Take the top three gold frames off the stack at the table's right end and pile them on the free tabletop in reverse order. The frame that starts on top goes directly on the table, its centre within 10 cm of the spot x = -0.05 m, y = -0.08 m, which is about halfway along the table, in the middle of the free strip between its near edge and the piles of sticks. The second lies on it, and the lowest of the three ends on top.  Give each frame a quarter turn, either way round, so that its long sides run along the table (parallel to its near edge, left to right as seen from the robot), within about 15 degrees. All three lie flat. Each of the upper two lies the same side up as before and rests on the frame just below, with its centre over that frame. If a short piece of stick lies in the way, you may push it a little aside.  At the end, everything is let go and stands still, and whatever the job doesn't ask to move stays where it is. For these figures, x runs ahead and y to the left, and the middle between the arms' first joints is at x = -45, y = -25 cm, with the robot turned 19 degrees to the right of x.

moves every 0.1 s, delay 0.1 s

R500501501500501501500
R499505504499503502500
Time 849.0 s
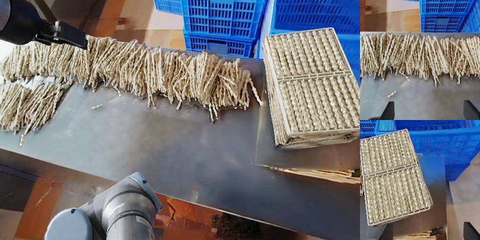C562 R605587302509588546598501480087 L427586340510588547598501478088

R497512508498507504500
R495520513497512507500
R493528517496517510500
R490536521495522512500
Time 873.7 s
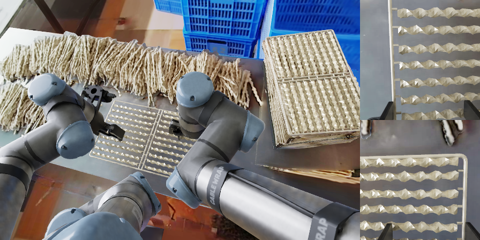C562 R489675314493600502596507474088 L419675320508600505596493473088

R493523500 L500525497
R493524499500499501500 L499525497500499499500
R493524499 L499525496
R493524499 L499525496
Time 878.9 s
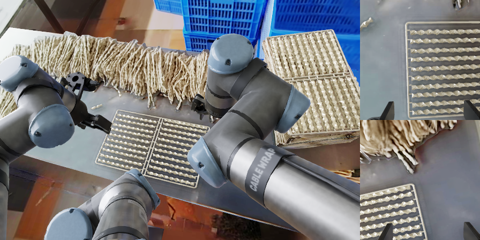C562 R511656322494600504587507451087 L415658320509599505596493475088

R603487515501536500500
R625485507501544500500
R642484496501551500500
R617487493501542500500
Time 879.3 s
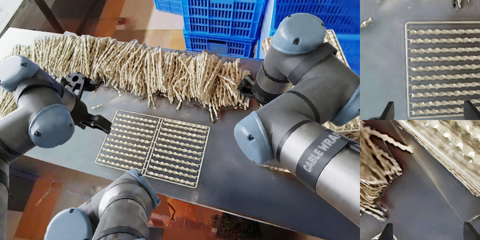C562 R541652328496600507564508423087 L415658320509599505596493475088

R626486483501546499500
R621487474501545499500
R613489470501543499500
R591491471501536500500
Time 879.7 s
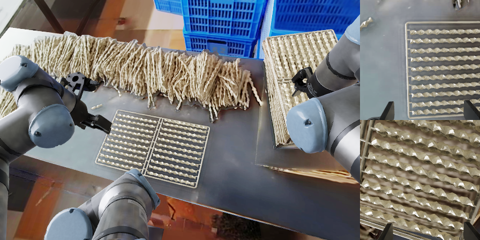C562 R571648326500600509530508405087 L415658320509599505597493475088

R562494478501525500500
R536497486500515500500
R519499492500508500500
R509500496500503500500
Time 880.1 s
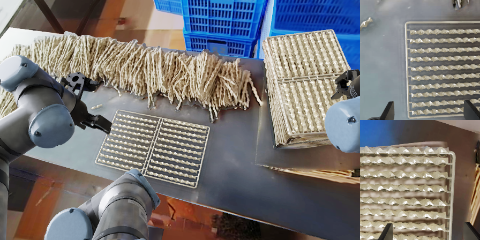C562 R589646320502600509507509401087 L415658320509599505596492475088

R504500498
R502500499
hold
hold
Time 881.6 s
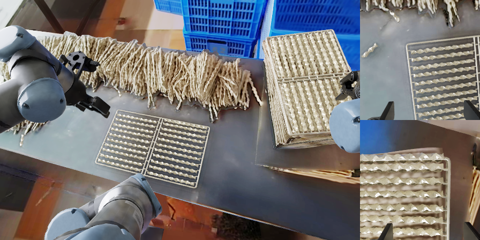C562 R591646320502600509505509401087 L416649333509599504593493464088

L541450593501523500500
L554452601501525500500
L569455607501526500500
L558468583500521500500
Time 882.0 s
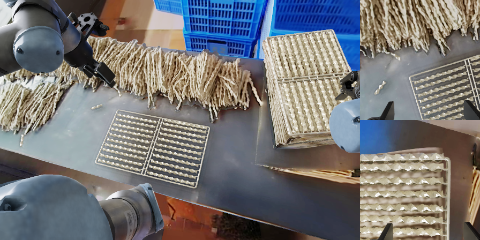C562 R591646320502600509505509401087 L426635358510599503584493445088

L570472584500521500500
L585477584500522500500
L606480589500525500500
L589486569500520500500
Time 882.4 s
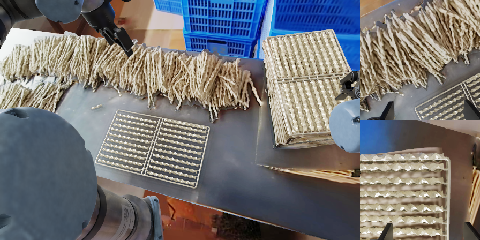C562 R591646320502600509505509401087 L443628379510599502572494431088

L604491567501522500500
L619497562501523500500
L597499547500518500500
L615504545500521500500
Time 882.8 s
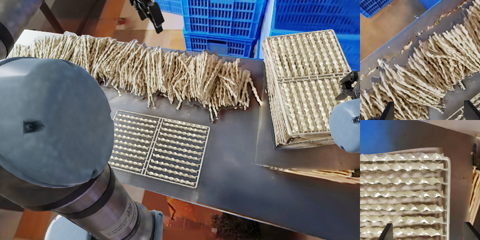C562 R591646320502600509505509401087 L465625394510599501560494420088

L630509538500522500500
L606509528500518500500
L622514521500519500500
L632520512500520500500
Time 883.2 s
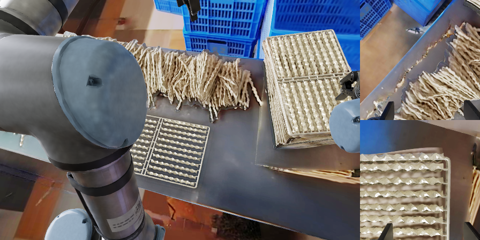C562 R591646320502600509505509401087 L492626405510599499546494411088

L606517507500516500500
L618522499500518500500
L623526490500518500500
L598522489500515500500
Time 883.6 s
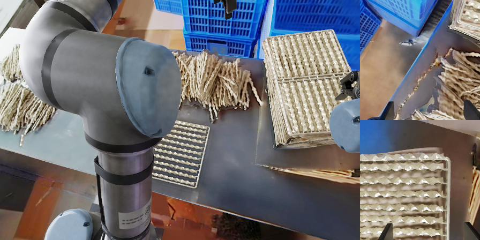C562 R591646320502600509505509401087 L523631408510599498530495405088

L604525482500515500500
L604527475500516500500
L606530469500516500500
L603531465500515500500
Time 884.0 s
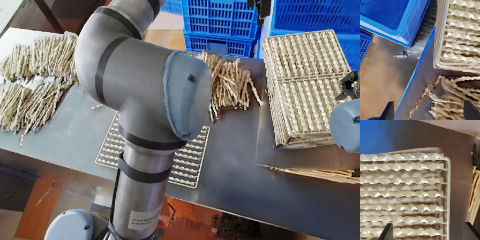C562 R591646320502600509505509401087 L549636404510599497518495402088

L591529465500514500500
L574525468500511500500
L554519475500508500500
L534513483500505500500
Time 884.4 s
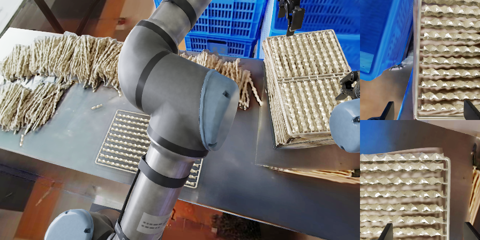C562 R591646320502600509505509401087 L570642397510599496507495400088

L519509490500503500500
L510505495
L505504498
L502503499
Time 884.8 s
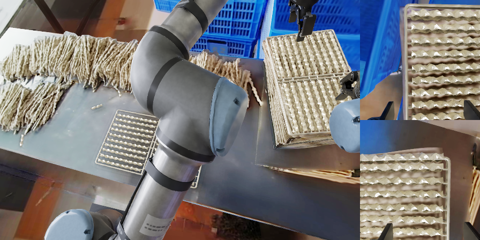C562 R591646320502600509505509401087 L575644394510599496505495400088

L501503499
L500502499
hold
hold
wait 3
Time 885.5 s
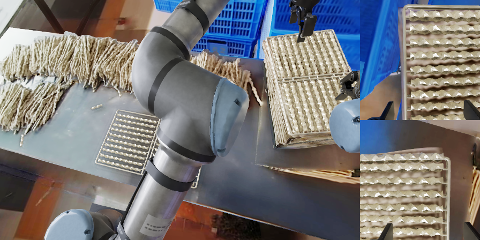C562 R591646320502600509505509401087 L575645394509599496504495400088

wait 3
R500506500 L501505501
R501512500 L501511500
R501518501 L502517500
R502523500 L502521500
R502524500 L502522499
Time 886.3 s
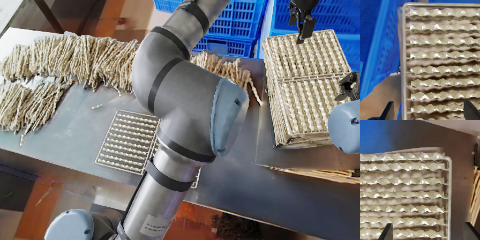C562 R591648320502600510505509401087 L575647394509599496504495400088

R502520500 L502518499
R501518500 L502516498
R501516500 L501514498
R500514502 L501511497
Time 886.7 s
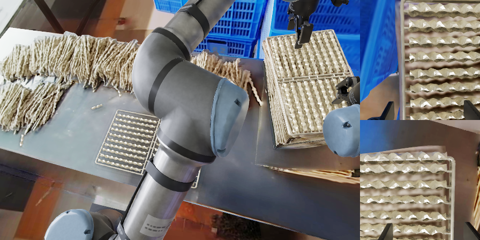C562 R591653320502600510505509401087 L576652394509599496504495400088

R500512503 L501509496
R500508505 L501505494
R500506507 L501501492
R500503507 L502500491
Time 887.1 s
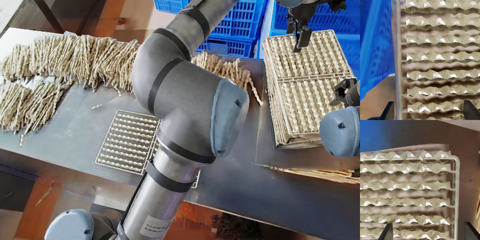C562 R591656321502600509505509401087 L576655393509599495504495400088

R499500508 L502500490
R499499508501500500500 L503500490499501500500
R499498506 L503500492
R499498504 L502499494
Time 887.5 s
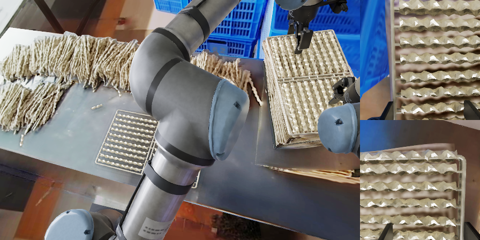C562 R591656323502600509505509401087 L576655391509599496504495400088

R499495503 L502496495
R499492503 L502493495
R499486503 L502487495
R499481503 L502482495
R499482503 L502483495
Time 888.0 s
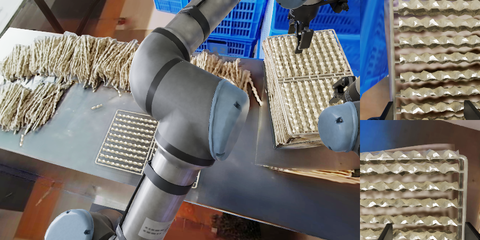C562 R591655322502600509505509401088 L576653391509599495504495400088

R499486503 L502487495
R499490503 L502491496
R499493503 L502494496
R499495504 L502495496
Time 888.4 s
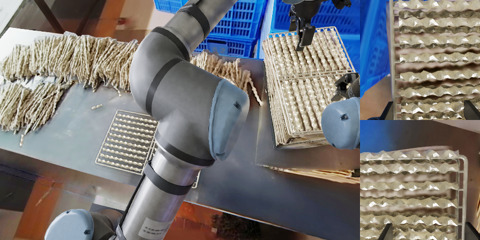C562 R591652322502600509505509401088 L576651391509599495504495400088

R499496504 L502496496
R499497503 L502497496
R499497503 L502498496
R499497503 L502498495
R499497503 L502498495
R499497503 L502498496
R499498503 L502498496
R499498503 L502498496
R499498503 L502498496
R499498503 L502498495
R499498503 L502498496
R496498502501499500500 L496498494499499500500
R493497502501497500500 L491498492499498500500
R490497501501496500500 L485498491499496500500
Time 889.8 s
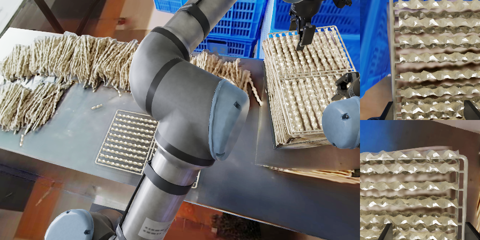C562 R591651322502600509505509401088 L576650391509599495504495400088

R489498500501495500500 L482498489499496500500
R487498499501495500500 L480499489499495500500
R487498499501495501500 L479499488499495500500
R486498499501495501500 L478499488499495500500
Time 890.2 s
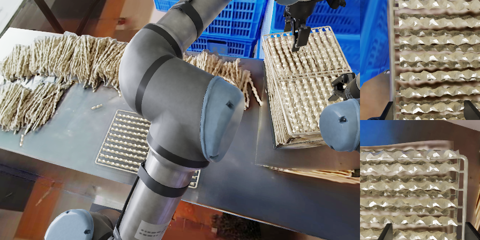C562 R589651322502600509508509401088 L571650390509599495508495400088

R486498499501495501500 L478499488499495499500
R489498500501496501500 L483498489499497499500
R489498500501496500500 L483498489499497499500
R489498500501496500500 L484498489499497500500
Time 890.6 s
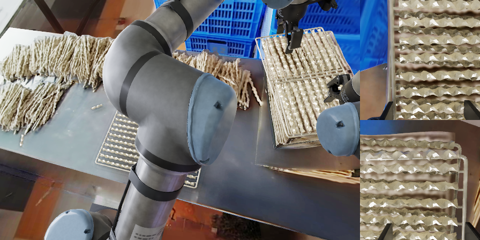C562 R586651321501600509512509401088 L565650388510599496512495401088

R487498500501495500500 L482499488499496500500
R487498500502495500500 L481499488499495500500
R486498500502495500500 L480499487499495500500
R486497500502495501500 L479499487499495500500
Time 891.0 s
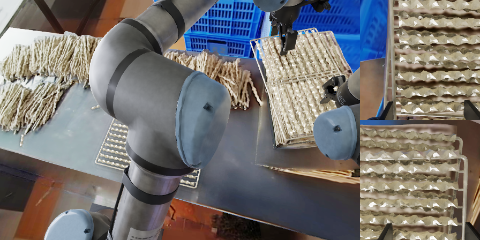C562 R584651320501600509516509402088 L561650387510599496515495401088

R486497500502495501500 L479499488499495500500
R486497500501494501500 L478499488499495500500
R488497501501496501500 L484499489499497500500
R488498501501495501500 L484499489499497500500
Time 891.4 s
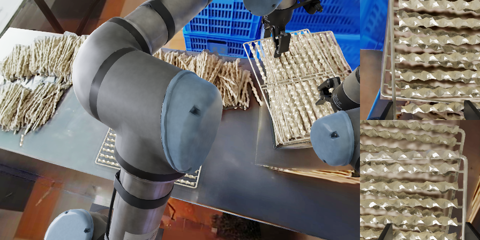C562 R581651319501600509519509402088 L555650385510599496519495402088

R488498501501496500500 L484499488499497499500
R487498501501495500500 L482499488499496499500
R486498501501495500500 L480499487499496499500
R485497501501495500500 L480499487499495499500
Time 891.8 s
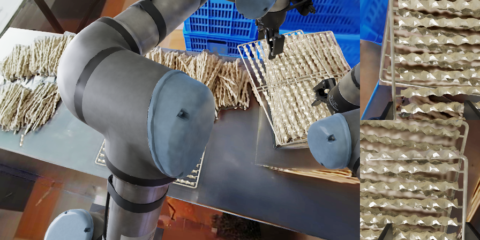C562 R578651319500600509523509403088 L550650383510599497523495403088

R485497501501495501500 L480499487499495500500
R485497501501495501500 L480499487499495500500
R485498501502495501500 L480499487499495500500
R487498501502496501500 L484499488499497500500
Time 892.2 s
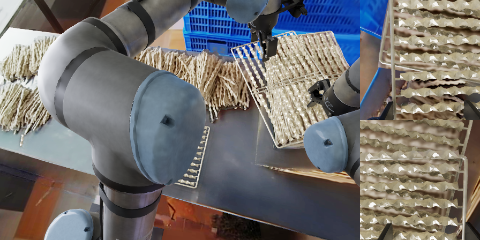C562 R575651318500600509527508404088 L545650381510599497527495404088

R487498501502495501500 L484499488499497500500
R487497502502495501500 L483499489499496500500
R486497502501495501500 L482499488499496499500
R485497502501495501500 L481500488499496499500
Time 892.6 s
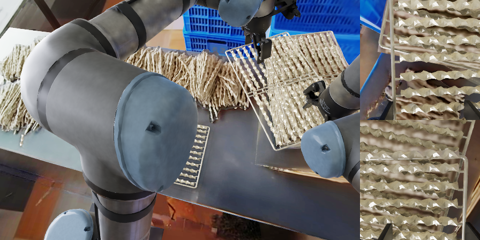C562 R573651317499600509531509405088 L540650380510599498530495405088

R484497502501495501500 L480500487499495499500
R484498501501495500500 L480500487499495499500
R484498501501495500500 L480500487499495500500
R484498501501495500500 L480500487499495500500
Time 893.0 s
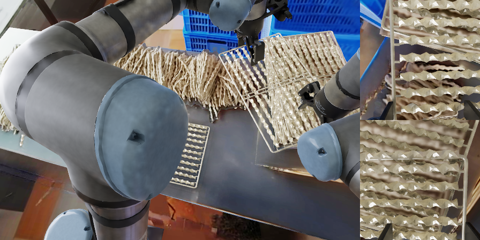C562 R570651317499600509534509406088 L535650378510599498534495406088

R487498502501496501500 L485499488499497500500
R487497502501495501500 L484499488499497500500
R487497502501495501500 L484499488499496499500
R485497502501495501500 L482499488499496499500
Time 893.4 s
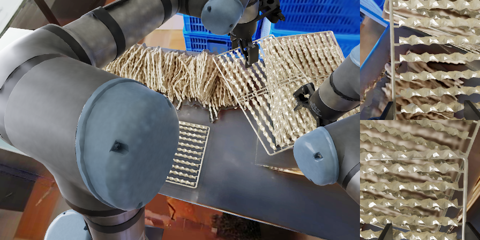C562 R568651316499600508537508408088 L530650376510599498537495407088

R484497502501495501500 L481500487499496499500
R484498502501495501500 L480500487498495499500
R484498502501495501500 L480500487498495499500
R484498502501495501500 L480500487498495500500
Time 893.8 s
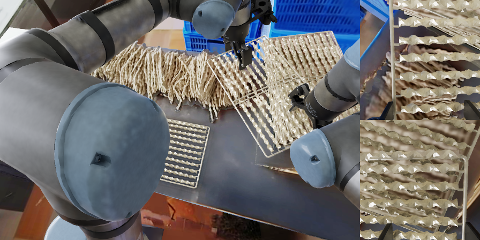C562 R564651316498600508541508409088 L524650374510599499541495409088

R484498501501495501500 L480499487499495500500
R486498502501496501500 L485499489499496500500
R486498501501495501500 L485499488499497499500
R486498502501495501500 L484499488499496499500
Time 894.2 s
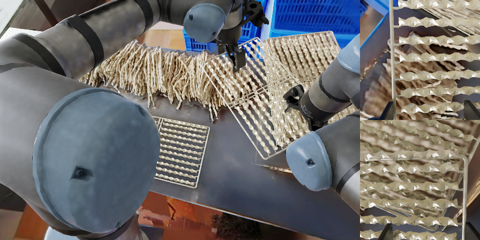C562 R562651315498600508545508411088 L519650372510600499545494411088

R485498502501495501500 L483500488499496499500
R484498502501495500500 L482500487499496499500
R483497501501495500500 L481500487499495499500
R483497501501495501500 L481499487499495499500
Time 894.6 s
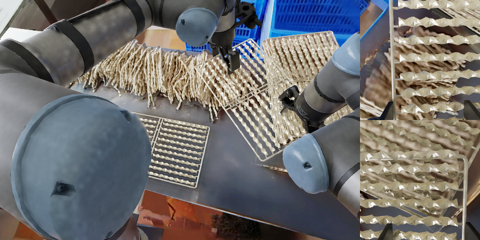C562 R559651315497600508548508413088 L514650370510599499548494412088

R483497502501494501500 L480499487499495499500
R483497502501494501500 L480499487499495499500
R486497502501496501500 L485499489499496499500
R485497502501496501500 L485499489499496500500
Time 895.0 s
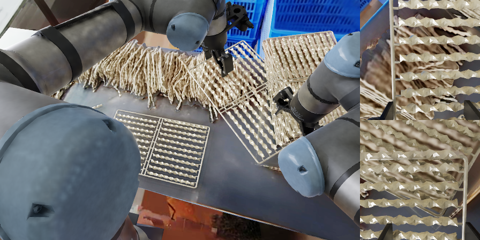C562 R556651314497600508552508415088 L509650368510599499551494414088

R485498502501496501500 L485500489499496500500
R484498502501495501500 L483500488499496500500
R483498502501495501500 L481500487499496500500
R483497502501494501500 L480500487499496499500
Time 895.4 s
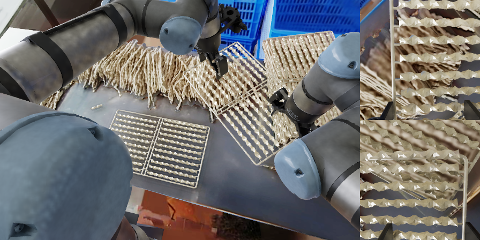C562 R553651314497600507555508417088 L505650366510600499554494416088

R482497503501494501500 L480500487499495499500
R482497503501494501500 L480499487499495499500
R482497503501495501500 L480499487499495499500
R485497502501496501500 L485499489499496499500
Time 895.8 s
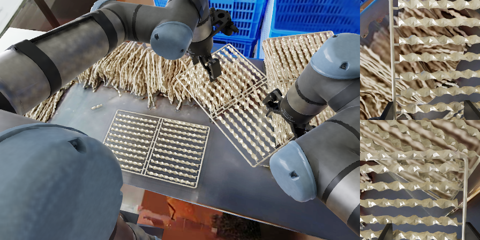C562 R550651314496600507558508419088 L500650363510600500557494418088

R485497502501496501500 L485499489499496499500
R484497502501496501500 L485500489499496499500
R483498502501495501500 L483500488499496499500
R482498502501495501500 L482500488500495499500
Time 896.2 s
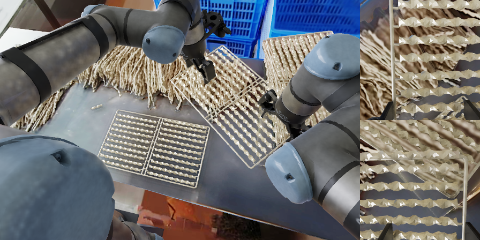C562 R547651314496600507561508421088 L495650361510599500560494420088

R482498502501494501500 L481500487500495499500
R482497503501494501500 L481500487500495499500
R481497503501494501500 L480500487499495499500
R481497503501495501500 L480500487499495499500
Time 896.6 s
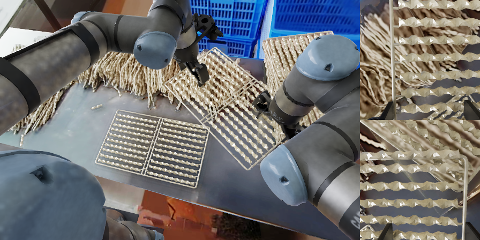C562 R544651313496600507564508423088 L490650359510599501564494423088

R484497503501496501500 L485500489499496499500
R484497502501496501500 L485500489499496499500
R484498502501496501500 L485499489499496499500
R483498502501495501500 L484499488499496499500
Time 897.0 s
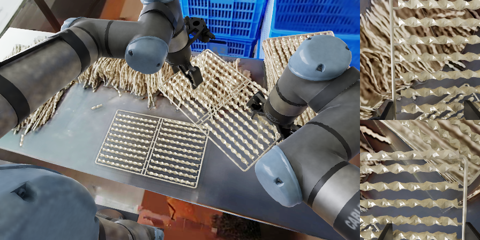C562 R541651313496600507567508426088 L485650357510599501566494425088

R482498502501495501500 L482499488499496500500
R481498502501494501500 L481500487499495500500
R481497502501494501500 L481500487499495500500
R481497503501494501500 L480500486499495500500
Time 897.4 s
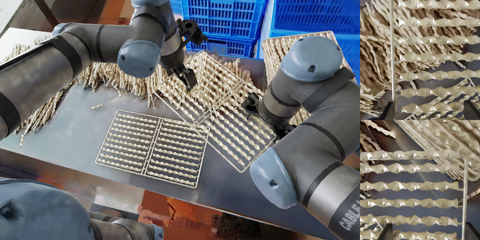C562 R538651313496600507569508429088 L481650355510599501569494428088

R481497503501494501500 L480500486499495499500
R484497503501496501500 L484500489499496499500
R483497502500496501500 L485500489499496499500
R483497502500496501500 L485500489499496499500
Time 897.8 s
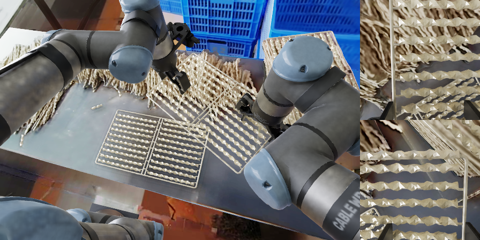C562 R534651313495600506573508432088 L476650352510600501572494431088

R482498502500495501500 L483500488499496499500
R481498502500495501500 L482500487499495499500
R481498502501494501500 L481500486499495499500
R480498502501494501500 L481500486500495499500
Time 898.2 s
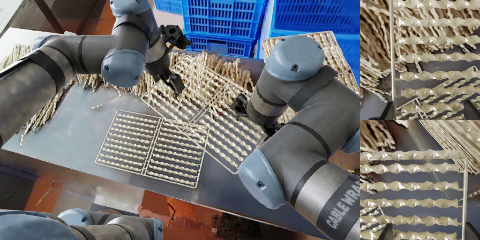C562 R531651313495600506575507435088 L470650350510600501575494434088

R480498502501494501500 L481500486500495499500
R480498502501494502500 L481500486500495499500
R483498502501496502500 L486500489499496499500
R483497502501496502500 L486500489499496499500
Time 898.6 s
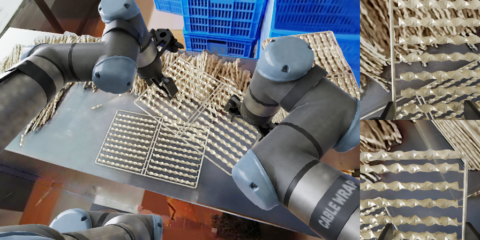C562 R527651313495600506578508438088 L465650347510599502578494437088

R482497502500496501500 L485501489499496499500
R481497502500495501500 L484501488499496499500
R480498502500495501500 L482501487499495499500
R480498502500494501500 L482501486499495499500
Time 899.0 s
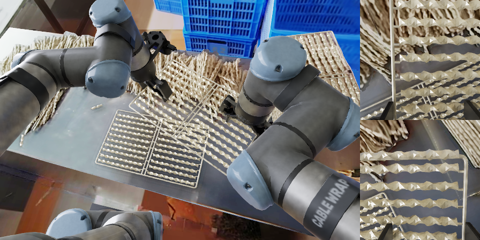C562 R524650313494600505580508440088 L461650345510599502580494440088

R479498502500494501500 L481500486499495499500
R479498502501494501500 L481500486499495499500
R479498501501494501500 L481500486499495499500
R483498501501495501500 L486500489499496499500
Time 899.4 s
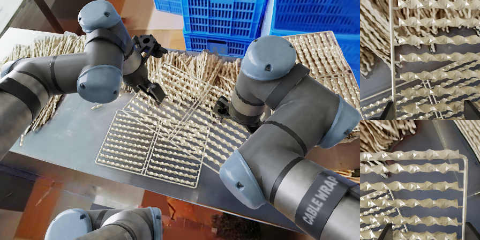C562 R521651313494600505582507444088 L456650342510600502582493444088

R482498502501495501500 L486500489500496499500
R482498502500495501500 L485501489500496499500
R481498502500495501500 L484501488500495499500
R480498502500495501500 L483501487499495499500
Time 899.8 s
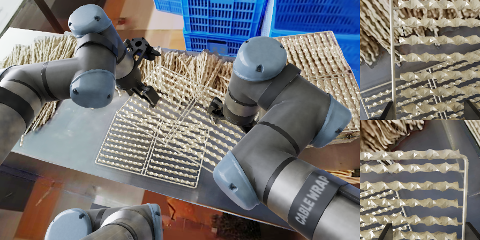C562 R517650313494600505585508448088 L451650340510600503585494447088

R479498501500495501500 L482501486499495499500
R479498501500495501500 L482501486499495499500
R478498501500494501500 L481501486499495499500
R478498502501494501500 L481501486499495499500
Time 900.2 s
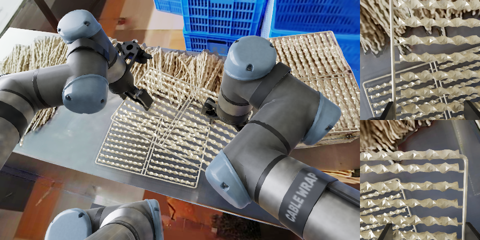C562 R513650313494600504587507451088 L446650337509600503587493451088

R482498502501495501500 L486501488499496499500
R482500502501495501500 L486502489500496499500
R482501502501495501500 L486504489500496499500
R480503502500495501500 L485505488500496499500
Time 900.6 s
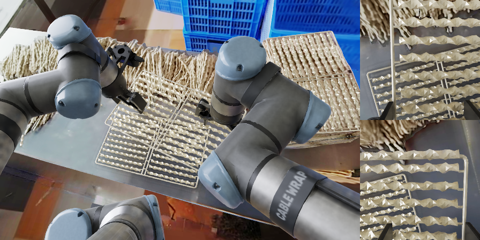C562 R509651313494600504589507455088 L442651334509600503589493454088

R479504502500495501500 L484506487499495499500
R479504502500495501500 L483506487499495499500
R478504501500495501500 L482507486499495499500
R478504501500494502500 L482507486499495499500
